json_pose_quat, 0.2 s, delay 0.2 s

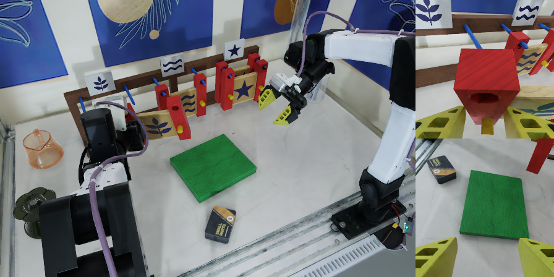R 293 -150 176, -8 81 -58, 96 21 17, 53. L 390 212 187, 86 -40 -33, -37 -92 15, 33. Camera -200 257 693, 65 -29 -70, -41 -91 0
{"right": {"position": [0.293, -0.150, 0.176], "rotation": [0.307, -0.525, -0.716, -0.343], "gripper": 0.053}, "left": {"position": [0.390, 0.212, 0.187], "rotation": [0.169, 0.806, -0.115, 0.555], "gripper": 0.033}}

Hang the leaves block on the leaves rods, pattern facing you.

{"right": {"position": [0.293, -0.150, 0.177], "rotation": [0.306, -0.525, -0.716, -0.344], "gripper": 0.054}, "left": {"position": [0.402, 0.266, 0.169], "rotation": [0.072, 0.843, -0.026, 0.533], "gripper": 0.000}}
